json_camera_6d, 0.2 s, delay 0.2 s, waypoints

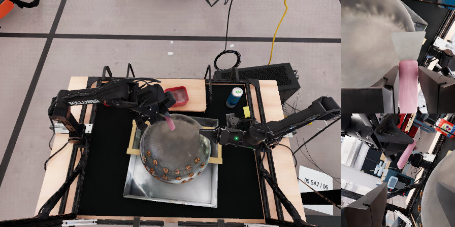R 119 66 773, -97 -19 15, 16 -2 99, 51. L -17 13 805, 58 29 76, 74 -59 -34, 19. Camera 1026, -1 -41 -91
{"right": {"position": [0.119, 0.066, 0.773], "rotation": [0.183, -0.982, -0.051, 0.160, -0.021, 0.987], "gripper": 0.051}, "left": {"position": [-0.017, 0.013, 0.805], "rotation": [-0.346, -0.755, 0.557, 0.738, -0.586, -0.336], "gripper": 0.019}}

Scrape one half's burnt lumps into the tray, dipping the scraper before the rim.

{"right": {"position": [0.070, 0.057, 0.771], "rotation": [0.281, -0.960, -0.003, 0.371, 0.105, 0.923], "gripper": 0.050}, "left": {"position": [-0.017, 0.013, 0.805], "rotation": [-0.338, -0.760, 0.555, 0.740, -0.579, -0.343], "gripper": 0.000}}
